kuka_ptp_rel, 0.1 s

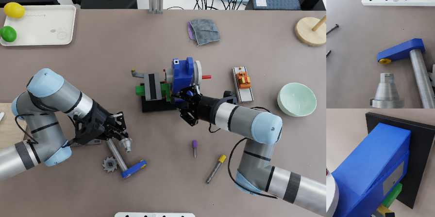R joints 26 -66 81 -11 88 151, 481 -68 114, 45 70 -56, -76 -2 -64, 33. L joints -34 -120 -77 -150 -138 73, 370 114 54, -29 -53 -80, -41 82 -40, 22. Camera 211 -16 774, 34 -2 -94, 0 -100 1

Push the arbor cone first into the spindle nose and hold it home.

R: GRIP(32.3)
L: PTP_REL {A1 -0.02, A2 -0.05, A3 0.10, A4 -0.05, A5 -0.02, A6 0.01}
L: GRIP(0.0)
